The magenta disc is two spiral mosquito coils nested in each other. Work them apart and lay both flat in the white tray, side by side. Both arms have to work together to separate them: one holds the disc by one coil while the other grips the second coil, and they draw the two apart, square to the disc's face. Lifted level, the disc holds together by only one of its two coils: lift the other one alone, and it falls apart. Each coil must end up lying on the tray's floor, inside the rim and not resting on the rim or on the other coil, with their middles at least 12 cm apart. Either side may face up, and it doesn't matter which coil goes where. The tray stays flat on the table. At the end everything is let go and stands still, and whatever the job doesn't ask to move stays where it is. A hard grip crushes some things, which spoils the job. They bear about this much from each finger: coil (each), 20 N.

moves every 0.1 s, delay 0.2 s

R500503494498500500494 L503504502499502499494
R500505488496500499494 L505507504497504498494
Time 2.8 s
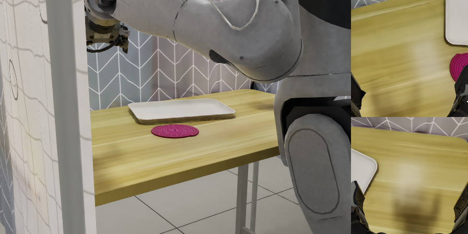C515 R563531595447560560575500566122e640523498 L454525490473561575594500534121e529510396

R499510476493501499488 L511514508495508497488
R498513468491501498488 L515519512493511496488
R498516464490501498488 L518523513492512496488
R498515465491501498488 L517523514492512497488
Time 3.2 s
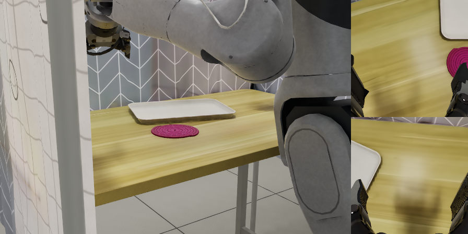C515 R563535587449566555576504565108e640522495 L458531493483567572597498525107e525510396

R498514468492501498488 L515520512493510497488
R498514468491502498488 L515519512494510497488
R498514466491502498488 L517521513493511497488e475496500
R498513468492501499488 L516520512493510498488e474494499
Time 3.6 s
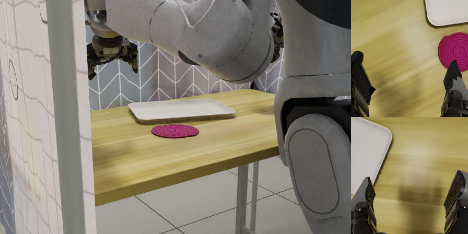C515 R563541574453574548578509562092e640522488 L464540497496575567599496510091e516510397

R498514468492501498488e505496487 L515521511493510498488
R499515466491502498488e505496487 L517523512493510497488
R498513468492501498488 L516520511494510497488
R499513468492502498488 L516519512494510497488e472494508
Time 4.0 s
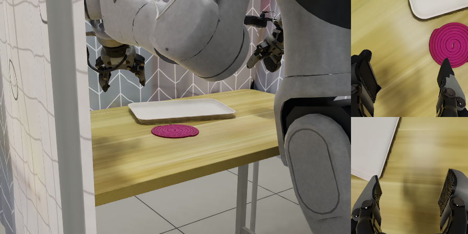C515 R562546561456580540580515558075e640520482 L471549502508581558600492497074e507509399

R499514466491502498488 L516521512493511497488e468492510
R498514467491501498488 L514521510493510498488
R499513468491501498488 L515521511493510498488
R499513468491502498488 L515520512493510497488e477497520
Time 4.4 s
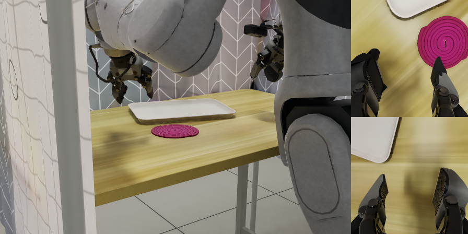C515 R562552549460586532582518554058e641519476 L477557506519585549598487484057e498508404

R499513471492502498488 L515518512494509497488e476494519
R498508482495500499488 L506511506496506499488
R499506485496500499488 L507509506497505499488
R499506485497501499488 L507510506497505499488
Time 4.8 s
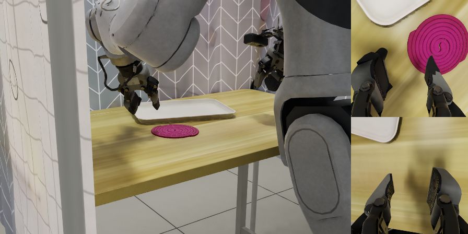C515 R562556539463590524584521550042e641517471 L483564510527588539595482474041e491507411

R499507484496501499491 L508510506497505499492e485494511
R499506487497501499495 L506508505497504499500e483491509
R500504490497500499500 L503506503497504500500
R499503492 L502504502
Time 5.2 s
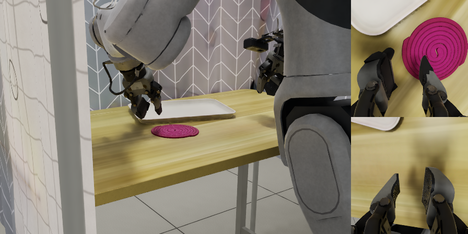C515 R562559534464591521585522548029e641516469 L486568512531589533593480468029e488506415

R499502494 L502503502499502500500
R499502494499501500500 L503504502e490494504
R500503494e495496491 L504504503499502500500e488493505
R500503494499500500500e494496490 L502504501498502500500
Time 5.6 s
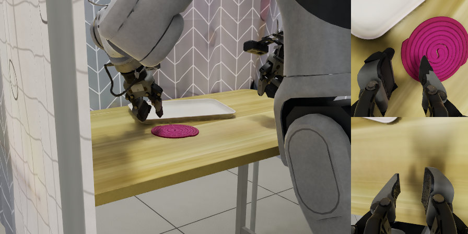C515 R562560532465592519585523548029e641515467 L487569513532589531592479466029e485505417

R500503493498500499500 L503504503498502500500
R500502497 L502502502
R499501498 Le494496502
Le494495500
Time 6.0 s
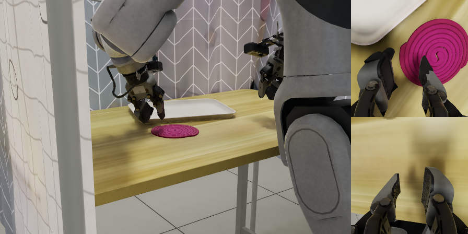C515 R562561530466592518585523547029e640514465 L488571513533590528591478464029e483504419

hold
hold
hold
L498503500
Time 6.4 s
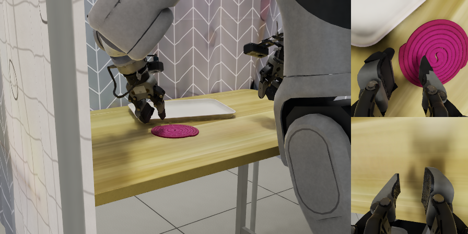C515 R562561529466592517585523547029e639514465 L488571513533590528591478464029e482503419

L497507500
L498509500
L501508500
L501507500
L501505500
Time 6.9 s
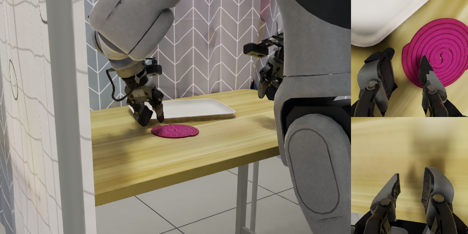C515 R562561529466592517585523547029e639514465 L487573513533590528591478465029e482503420

L502505499e496497500
L502505499e496497500
L501505498
L502503499
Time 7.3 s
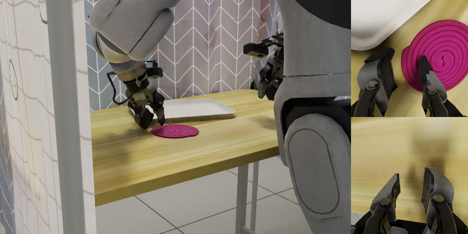C515 R562561529466592517585523547029e639514465 L488575513533590528591478464029e482503420

L502502499
L502502499
L502501499
L502501499
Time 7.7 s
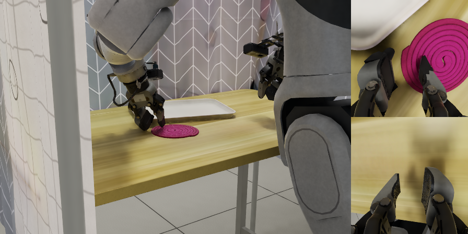C515 R562561529466592517585523547029e639514465 L488576513533590528591478464029e482503419

L502501499
L502501499
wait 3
L501501500500497499500
L501500501500494499500
L503500499500494500500
L504500497500496500500
L504500495500495500500
L502500493500492500500
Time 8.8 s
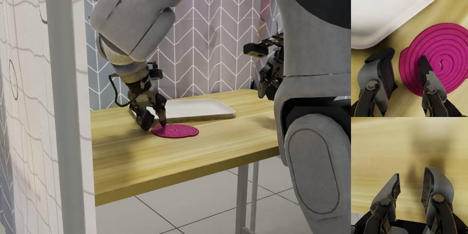C515 R562561529466592517585523547029e639514465 L489576513531590531593478471029e483503417

L505500490500489500500
L507500488500487500500
L510500487500487500500
L510500488500487500500
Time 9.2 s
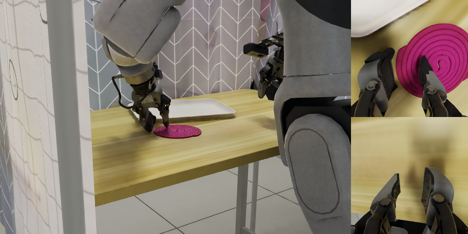C515 R562561529466592517585523547029e639514465 L491576510526590535597478486029e486504411

L511500489500487500500
L512500490500487500500
L514500491500487499500
L515500492500488499500
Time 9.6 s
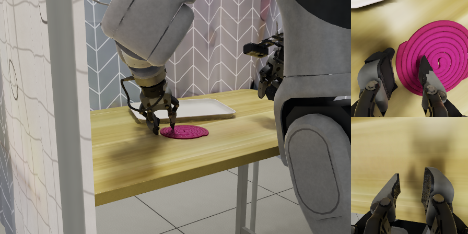C515 R562561529466592517585523547029e639514465 L495576506518590540598479505029e491504404

L514500493500489499500
L514500494500490499500
L508500497500494500500
L508500498500495500500
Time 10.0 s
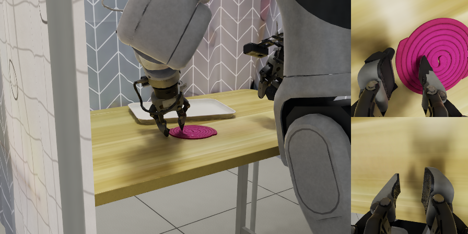C515 R562561529466592517585523547029e639514465 L500576503511590542595478522029e497505399

L507500498500494500500
L509500498500495499500
L506500499500497499500
L506500499500497500500e510503498
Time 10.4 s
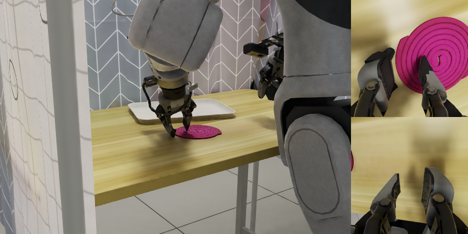C515 R562561529466592517585523547029e639514465 L503576502508590543593478529029e500506397

L506500499500496500500e511504498
L506500499500496499500
L503500499
L503500500500498500500
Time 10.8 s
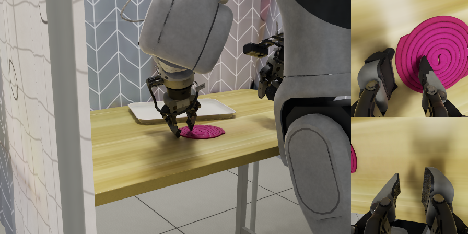C515 R562561529466592517585523547029e639514465 L505576502506590543592478533029e503506397

hold
hold
hold
hold
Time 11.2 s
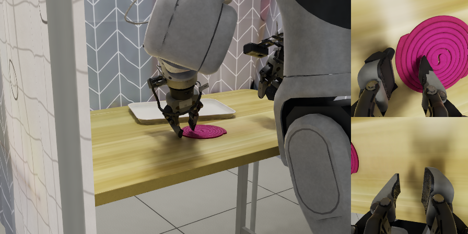C515 R562561529466592517585523547029e639514465 L506576502505590543591478535029e504507397

L496500507500504500500
L493499514500507500500
L494500511500504501500
L499500504500500501500
L507500500499497500500
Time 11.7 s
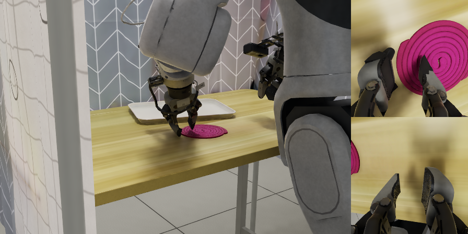C515 R562561529466592517585523547029e639514465 L505576505508590543593478529029e503508399

Re495498494 L510500500499495499500
Re495497494 L515500499499494499500
L517500499499493499500
L521500499499493499500
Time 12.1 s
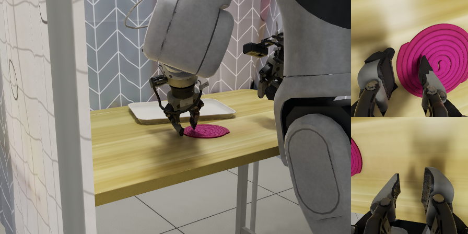C515 R561561529465592517585523547029e638514464 L508576505505591542591478536029e505509400

L522500500498493499500
L523500501498493498500
L522499502499493498500
L521499503499492498500
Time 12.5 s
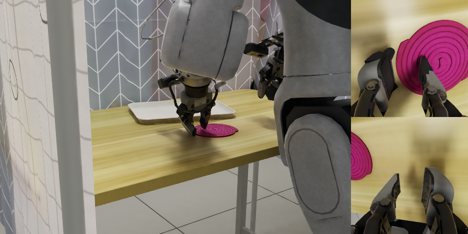C515 R562561529466592517585523547029e638514464 L516576505501591540586478547029e511511401

L522500504499492498500
L521499505499493499500
L521500505499493499500
L521500506499493499500e530505508
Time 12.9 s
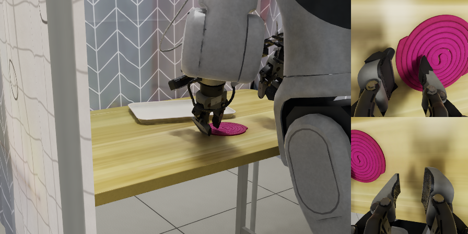C515 R562561529466592517585523547029e638514463 L524576506498592539579478557029e519513403

L520500507499493498500e535504508
L519500507499493498500
L516500507499493499500
L515500506499495499500e530500508
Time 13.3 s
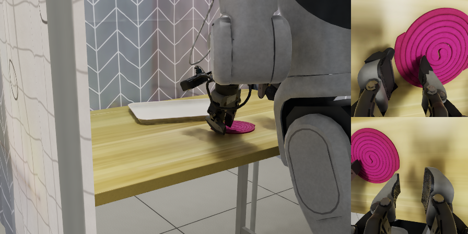C515 R562561529466592517585523547029e638514463 L531576509496593537573478565029e530515406

L512500505499497499500e533498506
Re497498497 L506500502500497498500e512499503
L503500502
Re499499498 Le497501502
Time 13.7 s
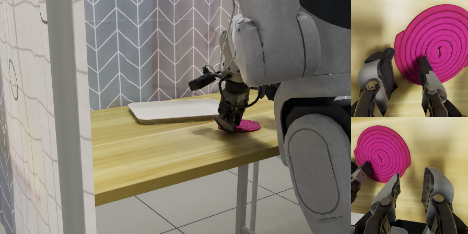C515 R562561529466592518585523548029e638514463 L537576510496593536568477569029e538515408

L500500502500499501500e501501503
L499500501
L498499499
L495497497
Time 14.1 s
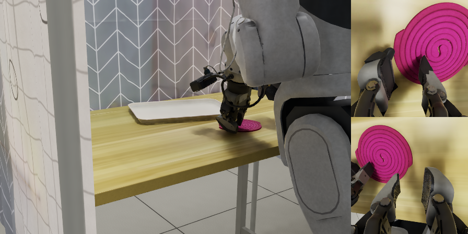C515 R562561529466592517585523547029e637513463 L537576511495593536568477570029e538515408

L494496496
L495489498e502499498
L496482499e502500500
L497482505504505502500
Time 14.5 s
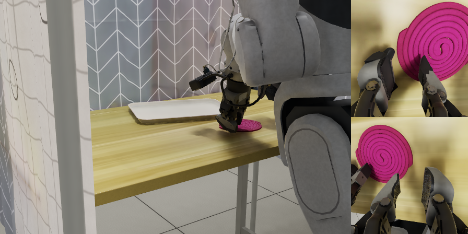C515 R562561529466592517585523547029e637513463 L536574509495593535568477570029e537514407

L496485509508509505500
R499501500 L495492509510512507500e496496487
R498503499 L496497509511514507500e494495486
R497506499 L495501507510513507500
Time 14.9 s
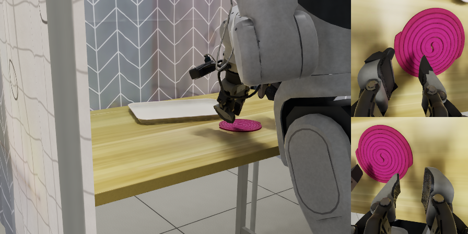C515 R562561529466592517585523547029e637513463 L536568513494589545577475559029e536514405

R496508498500499500500 L494501508510513507500
R494510497499498500500 L495501508510514507500
R492511497 L494501508510514508500
R494507499 L494501505506508505500
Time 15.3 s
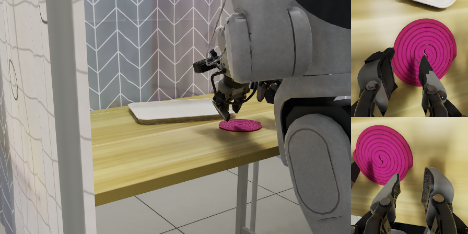C515 R561564529466592517585523548029e637513463 L535568516497580559589475538029e531512400

R495506498500498501500 L495501505506507504500
R494506498 L496499507508509505500
R496507498 L494501505506508505500
R497504499 L495500504503504503500
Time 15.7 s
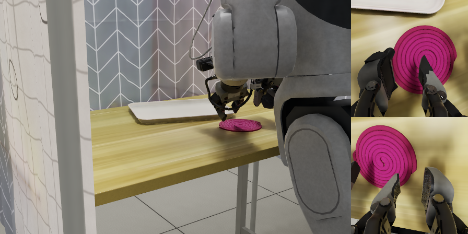C515 R559567528465592516584523550029e636514463 L534568519500573568595478523029e526511398

R497503498 L495499504504504503500
R496503498500499500500 L496499506505506503500
R496504498 L496501505505507504500
R496502499 L495500504504504503500
